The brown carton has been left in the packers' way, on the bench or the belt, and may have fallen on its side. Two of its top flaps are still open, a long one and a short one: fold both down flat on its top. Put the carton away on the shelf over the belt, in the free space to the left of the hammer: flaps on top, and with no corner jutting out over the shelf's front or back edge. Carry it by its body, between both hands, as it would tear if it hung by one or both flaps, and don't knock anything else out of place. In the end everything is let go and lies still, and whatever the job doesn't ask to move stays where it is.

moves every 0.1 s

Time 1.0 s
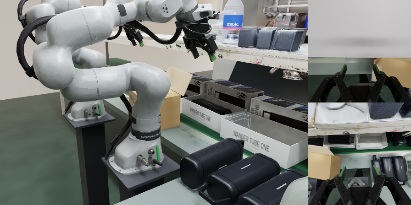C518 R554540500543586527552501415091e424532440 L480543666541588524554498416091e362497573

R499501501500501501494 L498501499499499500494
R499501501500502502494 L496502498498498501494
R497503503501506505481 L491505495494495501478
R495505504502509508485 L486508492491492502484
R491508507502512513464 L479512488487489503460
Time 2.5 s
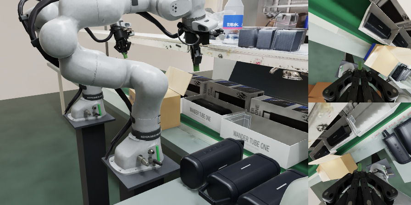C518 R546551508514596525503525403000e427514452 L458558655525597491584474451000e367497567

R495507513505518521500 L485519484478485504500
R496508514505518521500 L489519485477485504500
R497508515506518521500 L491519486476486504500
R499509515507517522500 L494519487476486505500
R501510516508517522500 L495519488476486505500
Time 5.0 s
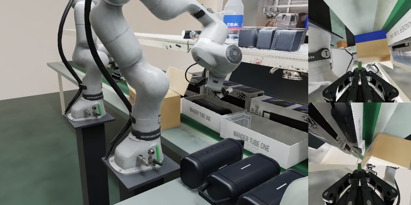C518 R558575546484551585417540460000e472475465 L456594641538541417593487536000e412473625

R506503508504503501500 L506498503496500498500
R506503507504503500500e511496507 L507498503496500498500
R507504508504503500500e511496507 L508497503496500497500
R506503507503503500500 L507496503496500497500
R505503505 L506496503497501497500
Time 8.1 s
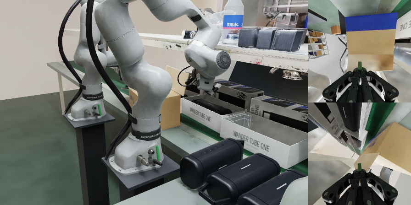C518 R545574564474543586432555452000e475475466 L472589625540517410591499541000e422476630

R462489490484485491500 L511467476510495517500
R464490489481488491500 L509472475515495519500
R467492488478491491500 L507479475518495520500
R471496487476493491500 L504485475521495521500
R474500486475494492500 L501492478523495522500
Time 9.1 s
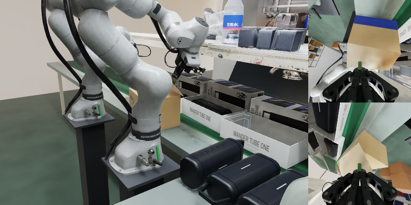C518 R526577559470585544455528415000e454483462 L480576613529561426585519549000e385478589

R479520484473502494500 L499509492526494521500
R481523484474503493500 L500510493526494521500e480524458
R485523485477505494500 L501512493526493521500e486521463
R489523487479506494500 L503513494526493520500
R494520489484506495500 L505515494526492520500
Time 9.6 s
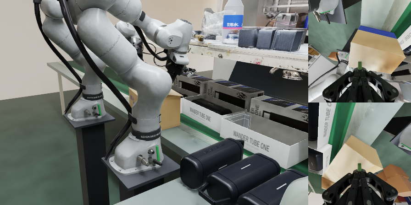C518 R517587556478596516454505411000e450485466 L482578605512584446577526558000e379484576

R498518492487506496500 L507516493527492519500
R502515495490506497500 L509521492526492517500
R505514496492506497500e501497515 L510525492526493515500
R506512497493506498500e501498514 L510528495524493512500
R506509497495507498500 L509529498521494510500
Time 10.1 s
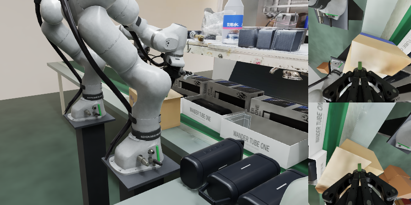C518 R516593555482598508450498413000e449485470 L485585598498595469570523568000e380486571

R505506498496507499500 L507528502517494508500
R504505497497508500500 L506526505514495506500e517496494
R505495496499509503500 L505522507511495505500e516497494
R505486495501511505500 L505519509510495503500
R509472490505512509500 L505515510508494502500
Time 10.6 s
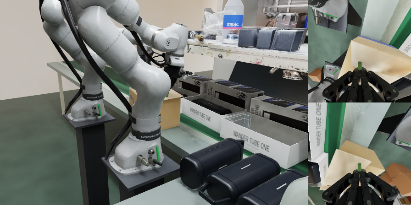C518 R517592554480598509443496418000e448485471 L485593596493598480567520571000e384485571

R510460485508513512500 L505513511506493501500
R508463487507510509500 L504510511505494500500
R511464480508509510500 L504507511504494500500
R513466474509509511500 L504505511503493499500
R513471473508508510500e487509500 L504504511502493499500
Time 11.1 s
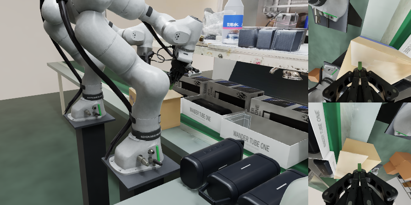C518 R522580550469592523432496426000e448486469 L485593596493598480566520573000e384485571

R517476466509508511500e492505504 L504495512499492498500
R518481460510508512500 L502486514497492497500
R514487464508506510500 L501485514497492497500
R513494463510506511500 L497475519493492496500
R511499464511506513500 L493467523491492494500
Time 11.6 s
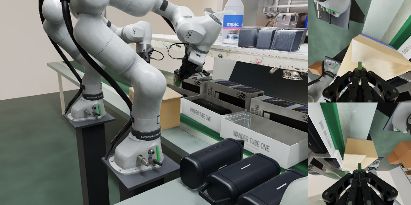C518 R529574541462585538426497433000e448486471 L486590597496596473562523575000e383485572

R507502469509505512500 L493470523492494495500e493512483
R504509473511505513500 L490473531491493493500e496512483
R501514477512504514500 L486475537490493493500
R499515480511503513500 L486479536491493493500
R496522486513503514500 L482486541490493492500
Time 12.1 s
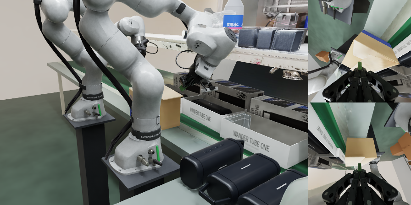C518 R534578532455571554420496440000e457480473 L484577606509589455559532575000e382486570

R493527492514503514500 L478492545490493492500
R492526496513503513500e550481507 L478498541492494493500
R489532504513503512500 L478506539491494493500
R488537511513502511500 L478513536490494493500
R487537513512502509500 L479516533490495494500
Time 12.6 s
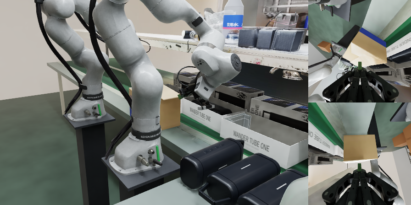C518 R531589532449555566419495442000e475474476 L479574619524578443557536574000e385483573

R484539517511501509500 L480523529490496494500
R482539520510500508500 L483529525489497494500
R481538522509500507500 L485532522490497494500e534477537
R481536522507499507500 L489542518489497494500e539475550
R481535521506499506500 L494549515489498493500
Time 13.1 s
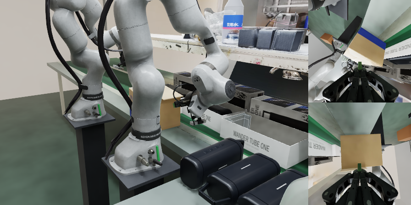C518 R526601540447541574418496443000e498472480 L474582625534565433559541569000e394477585

R485528517505499504500 L498545511490498494500
R489521513503498503500 L503548505491499495500
R493515510502498502500 L507547501492500495500
R496511508 L509544499494501496500
R497507506 L507536500496502497500
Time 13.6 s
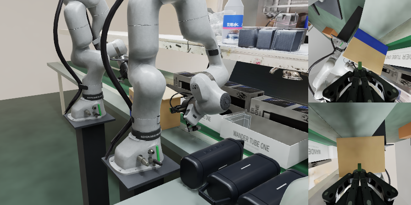C518 R522608544445536576418496443000e512474484 L476597624540553425563544564000e407472605

R497505503 L508531500498502498500
R498503502 L508526500499502499500
R498502501 L508523499500502499500
R498501501 L507521499500502500500
R498501501 L506519500
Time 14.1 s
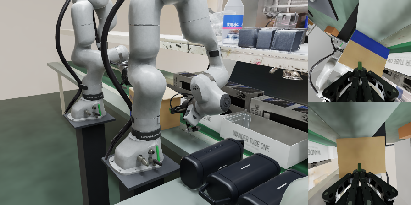C518 R522609545445536575419496442000e513474485 L478604622540548422566544561000e415472616

R498501500 L504517500501502500500
L504516500
L504515499
L505515498502502500500
L504514498
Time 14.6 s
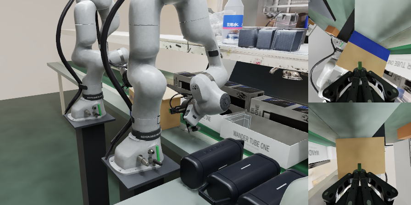C518 R522609545444536575419496441000e513474485 L479606622539547421567544559000e419473621

L503512500
L502510501502501502500
L502508501503501502500
L501507501503501502500
L501507501503500501500
